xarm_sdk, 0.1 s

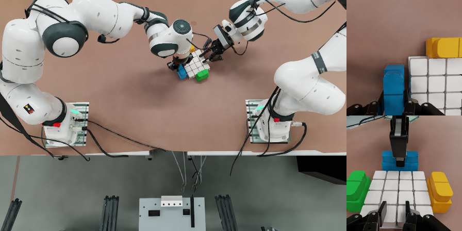R 301 -195 39, -35 75 -56, 91 42 0, 35. L 246 -69 44, 0 -1 -100, 40 -91 1, 32. Camera -289 -20 1163, 24 -1 -97, -2 -100 0
right.set_servo_cartesian([301.4, -195.0, 39.3, 179.6, -55.8, 115.1])
right.set_gripper_position(329)
left.set_servo_cartesian([246.3, -69.1, 44.1, 179.6, 0.2, 23.8])
left.set_gripper_position(302)

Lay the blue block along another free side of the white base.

right.set_servo_cartesian([301.4, -196.9, 35.4, 179.8, -55.1, 115.0])
left.set_servo_cartesian([249.7, -79.0, 37.9, 179.9, 0.2, 23.6])
left.set_gripper_position(0)
